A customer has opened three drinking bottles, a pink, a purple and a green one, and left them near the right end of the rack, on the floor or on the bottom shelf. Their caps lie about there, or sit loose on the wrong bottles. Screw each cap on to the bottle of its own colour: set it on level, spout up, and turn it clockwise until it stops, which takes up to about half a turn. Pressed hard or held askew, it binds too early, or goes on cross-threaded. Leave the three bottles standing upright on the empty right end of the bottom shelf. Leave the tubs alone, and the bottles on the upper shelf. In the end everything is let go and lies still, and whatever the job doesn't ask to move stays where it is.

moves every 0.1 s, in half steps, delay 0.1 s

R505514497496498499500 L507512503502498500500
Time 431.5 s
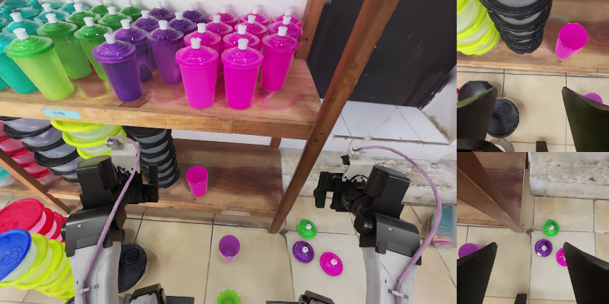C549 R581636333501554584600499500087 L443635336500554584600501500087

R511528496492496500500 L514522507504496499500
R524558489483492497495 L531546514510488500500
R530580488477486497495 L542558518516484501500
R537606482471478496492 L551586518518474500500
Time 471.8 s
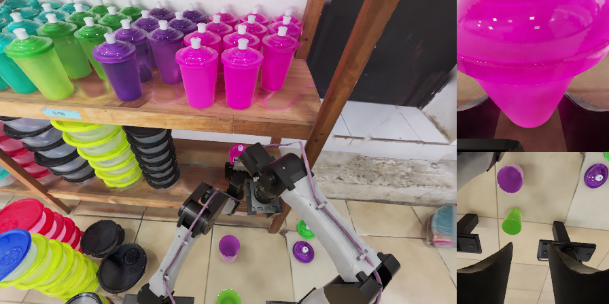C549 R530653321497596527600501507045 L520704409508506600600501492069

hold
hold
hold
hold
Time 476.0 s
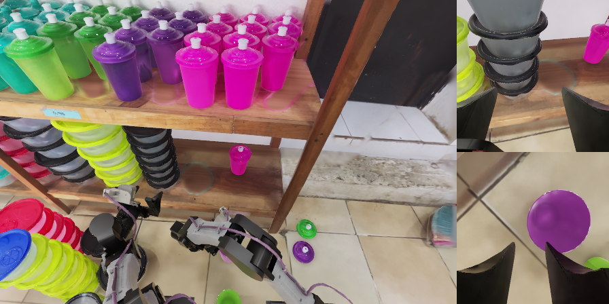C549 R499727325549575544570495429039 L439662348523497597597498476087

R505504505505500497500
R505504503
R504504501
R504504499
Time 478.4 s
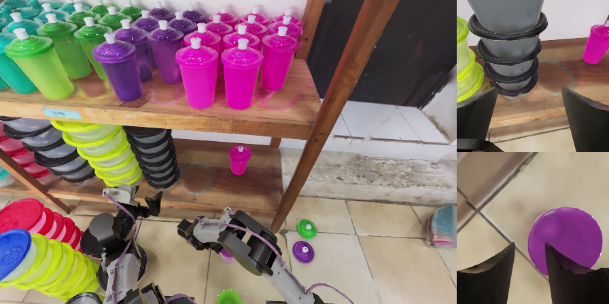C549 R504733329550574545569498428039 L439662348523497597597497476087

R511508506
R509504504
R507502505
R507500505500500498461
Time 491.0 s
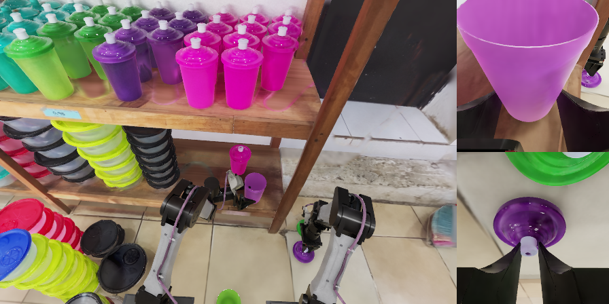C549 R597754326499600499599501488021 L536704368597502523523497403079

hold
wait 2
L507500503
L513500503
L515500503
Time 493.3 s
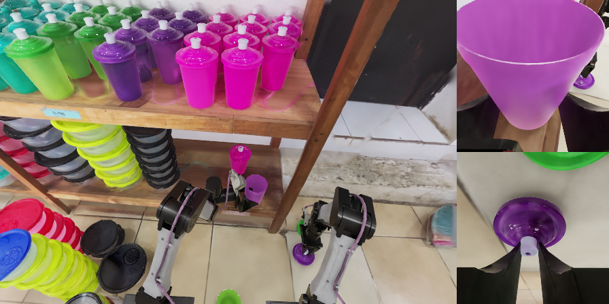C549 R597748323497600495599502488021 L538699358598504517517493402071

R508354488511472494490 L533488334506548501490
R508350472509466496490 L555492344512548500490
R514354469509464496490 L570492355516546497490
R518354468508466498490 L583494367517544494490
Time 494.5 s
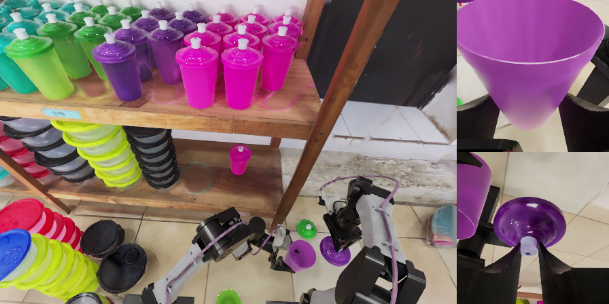C549 R597680305497600496595504530021 L573709300590503457457497410071

R395458477518476496490 L503492485500508498490
R404490469512488500490 L499490494500506498490
R415516456 L499488496502506498490
R441522463500508502490 L499488496
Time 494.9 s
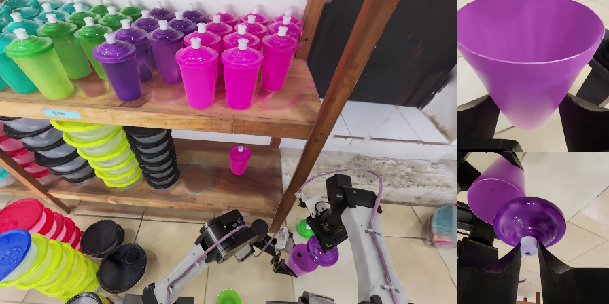C549 R582673302500600504588498547021 L574710298589502455455496411071

R457518470500510502490 L499490496
R476512481502510502490 L500490498
R485506489502508502490 L500490500
R491504494502506502490 L500492500
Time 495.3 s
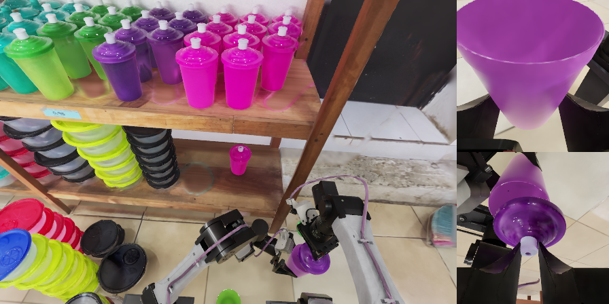C549 R576675298500600502589499545021 L574710297588502453453496412071

R491504494 L500492502
R493504493 L501492504
R493504493 L501492504
R495502495 L501492504
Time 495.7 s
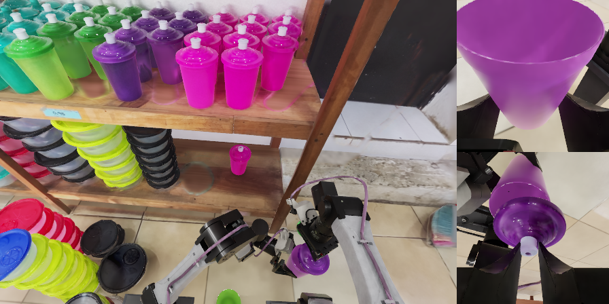C549 R575676298500600502590499543021 L574710297588502452452496412071

R496500499 L503492504
L502492502
L502492502
L500492502
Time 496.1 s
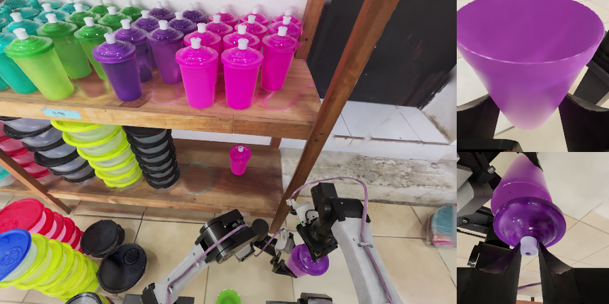C549 R575676298500600503590499543021 L574710297588502452452496412071

L500492502
L502494502
L500494502
hold
hold
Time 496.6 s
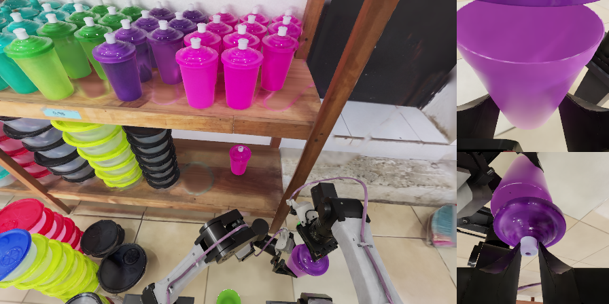C549 R575676297500600503590499543021 L574709297588502452452497412071

hold
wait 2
R495504503509498514490
R491508508518498527490
R493516506519496531490
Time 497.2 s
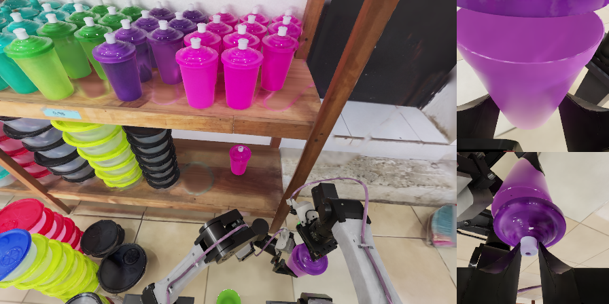C549 R575676298497600506591501542021 L574709297588502452452497412071

R492520502514492528490
R486518503506490519490
R484512510504490511490
R480508514502494508490
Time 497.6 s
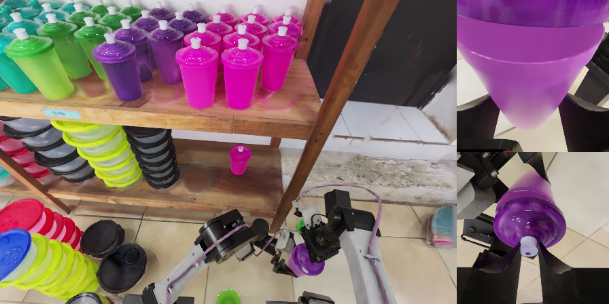C549 R574679298486598513590508543021 L574709298588502453453497412071

R479506515501496506490
R476506513499498504490 L499500496
R476508513493502497490 L500500492
R476510513490504492490 L500500492
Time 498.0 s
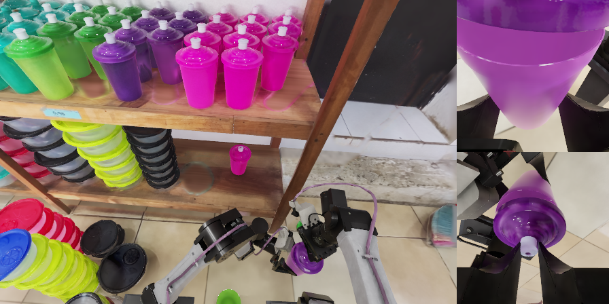C549 R573679299488599513589504546021 L574709299589502454454497411070

R480510510487508488490 L500500492
R491508506487510484490 L501502494
R499506506492510489490 L504500497
R503504505494510493490 L506498499
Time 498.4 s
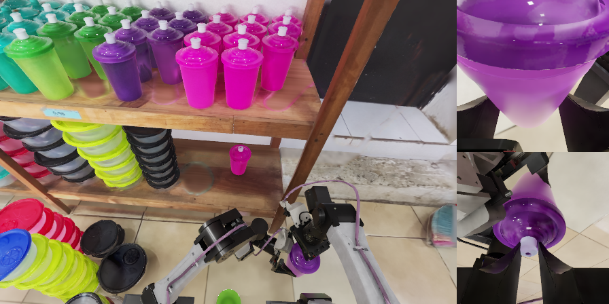C549 R571680300495600508588501547021 L573709298588502452452497412070

R505502503495508497490 L504498501
R505502503495506497490 L503498504
R505502505495504497490 L503498504
R505502505495504497490 L503498504
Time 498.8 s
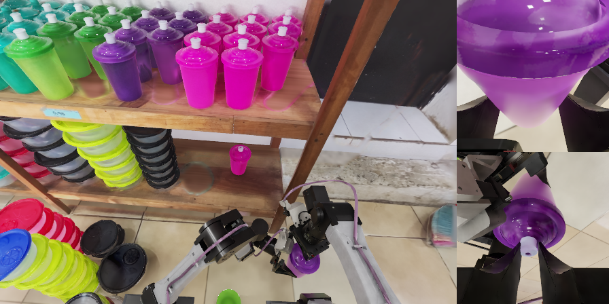C549 R571680300496600507589500545021 L574709297588502452453497412070

R505502505 L503498504
R505502503 L503498504
R505502503 L503498504
R505502503 L503498504
R505500503492504489490
R505496503487504484490
R507498503489504484490
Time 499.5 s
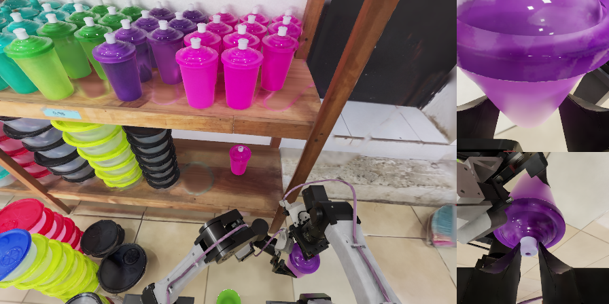C549 R570680300497600506589500546021 L574709297588502452452496412070

R509498504494506489490 L501500504
R509496504496506493490 L499502506
R507496505497506495490 L499500506
R507496505497506495490 L499502506
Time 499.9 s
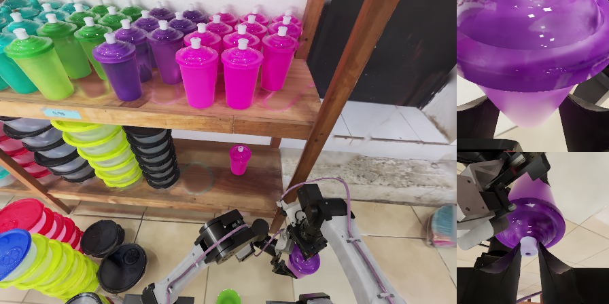C549 R570680300501600503589498546021 L574709297587502451452496413070

R507496505497506495490 L499502504
R507498503499504496490
R505498503
R505498503
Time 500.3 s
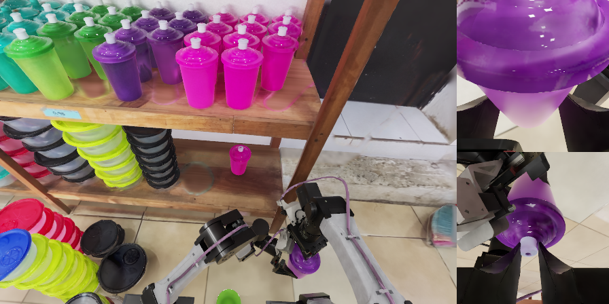C549 R570680300501600501589498545021 L574709297587502451452496413070

R505498503
R505498503
R502498502
R502498502
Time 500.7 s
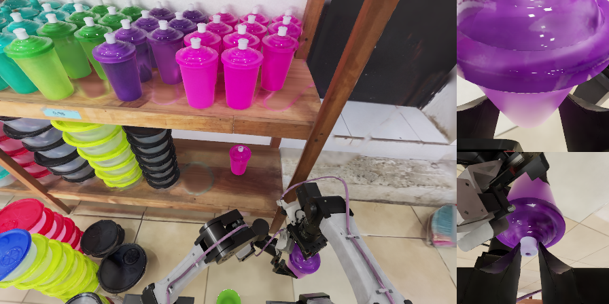C549 R570680300502600501589498545021 L574709297588502452452496413070

hold
hold
hold
hold
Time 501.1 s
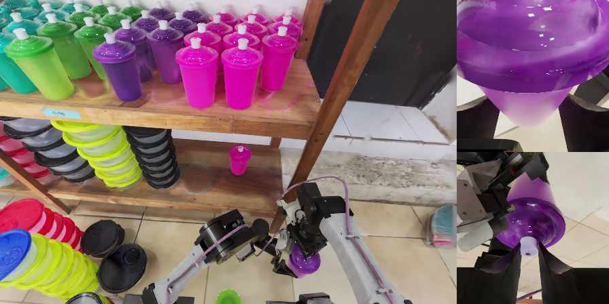C549 R570680300502600501589497545021 L574709297588502452452497412070

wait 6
R502500500499486496490
R500500498499474494490
R502502498497464495490
R502506498497456496490
R501506496496462499490 L497504495
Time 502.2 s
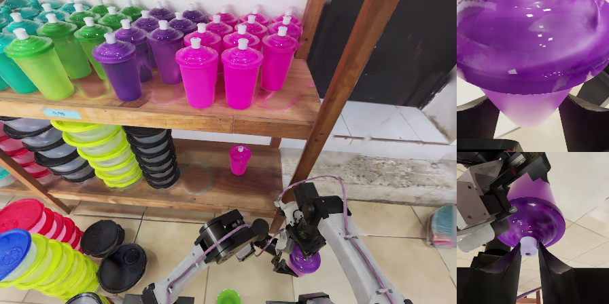C549 R570680300505600502585495552021 L575708298589501454454499411070

R503506495496472499490 L497504495
R501506494496480501490 L494504493
R501506494496482501490 L494504493
R501506494496484501490 L494504493
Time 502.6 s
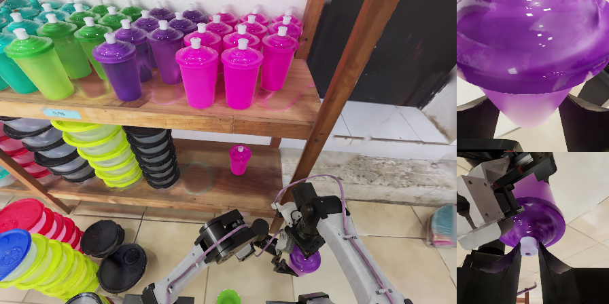C549 R571680301505600502583495556021 L575708298589501454454499411070

R501508494496484501490 L496504493
R501506494498486500490 L496504493
R501506494498490500490 L497502495
R501504496 L497502496
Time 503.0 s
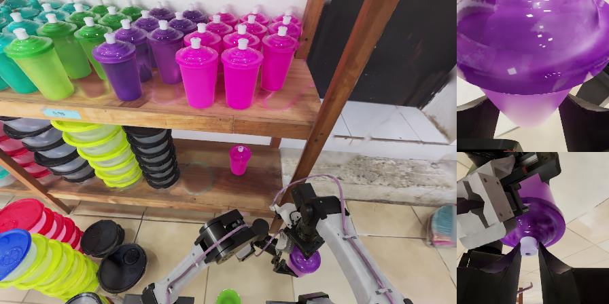C549 R570680300505600501579496561021 L575709297588502453453497412070

R502504498
R502502498
hold
hold
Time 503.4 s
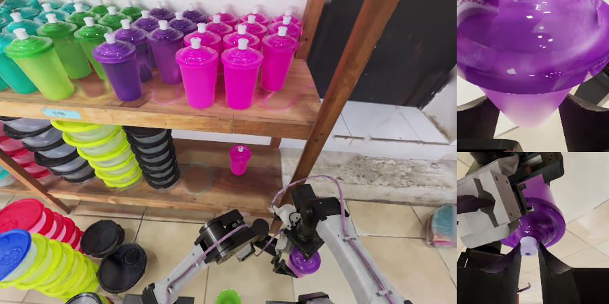C549 R570680300504600501578496563021 L574709297588502452452497412070

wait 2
R500504500498502498506
R498506498
R498508498498526498500
R500508500500552500500
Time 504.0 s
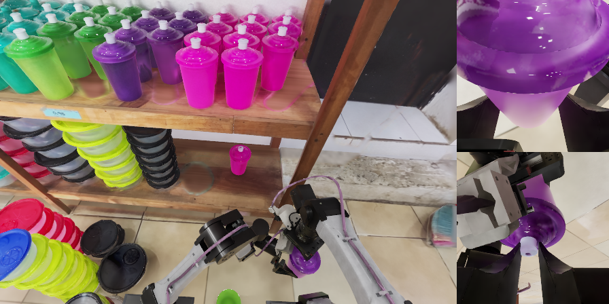C549 R570681300505600501578496562021 L574709297588502452452497412070

R498508500502582500500
R498508498502604502500
R498506498504614501500
R494504501505618503500 L503498504
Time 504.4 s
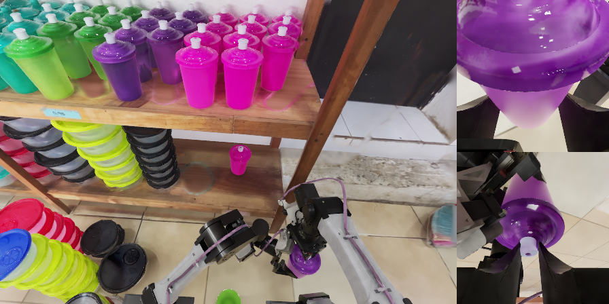C549 R571681299506600502594494532021 L574709297587502452452497413070

R492504502505622503500 L503496504
R492502502505624505500 L503496504
R491502504505590505500 L503496504
R488502502503556505500 L503496504
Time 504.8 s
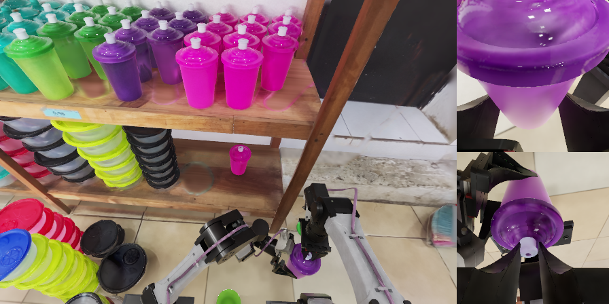C549 R571682299508600501597492477021 L574709297587502452452496413070

R488502502501530504500 L503496504
R486502503499520506500 L503496504
R486502503499516506500 L502496502
R486502501500514508500 L502496502
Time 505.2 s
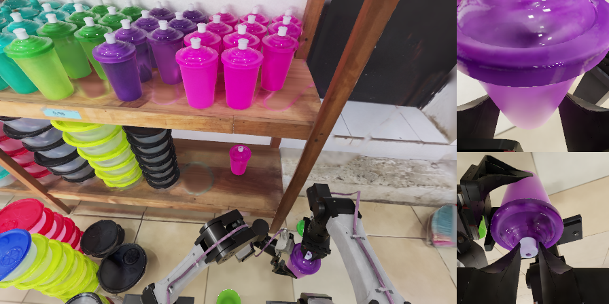C549 R571682299510599501593491463021 L574709297588502452452496412070

R488502500500510508500 L502496502
R488502500500506508500 L502496502
R488502500500504508500 L502496502
R490500500499502506500 L502496502
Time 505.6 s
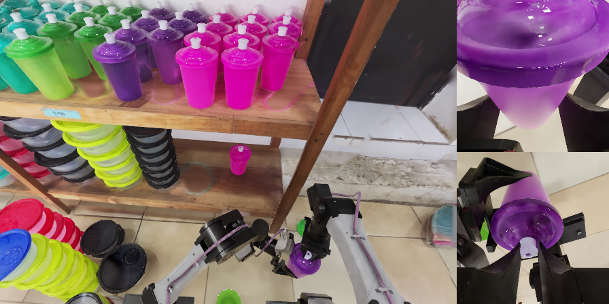C549 R571682299510599501591491460021 L574709297588502452452496412070

R490500500499502506500 L502496502
R490500500500526508490
R490500500500550512490
R490500500503568514490
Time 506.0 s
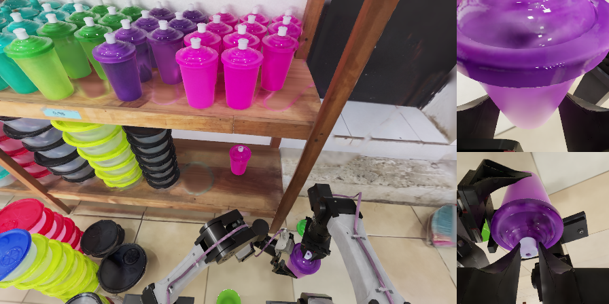C549 R572682299509600500587492451021 L574709297588502452452496412070

R490498502505576513490 L502496502
R500500500500500500490 L502496502
R500500500500500500490 L503496504
L503496504
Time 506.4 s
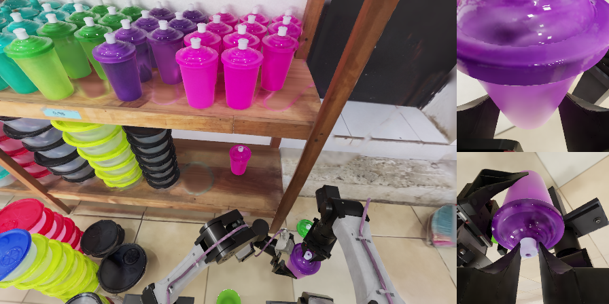C549 R571682299507600500577495436022 L574709297587502452452496413070

hold
L502496502
R498488498
R498478498
R498478502 L502496502
R499480504
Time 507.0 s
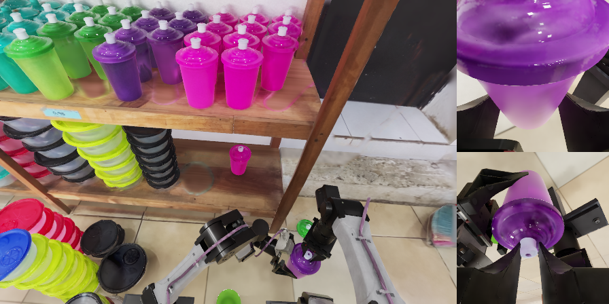C549 R571681299507600499577494436021 L574709296587502451452497413070

R501482506
R501484506
R499484504
R499484504
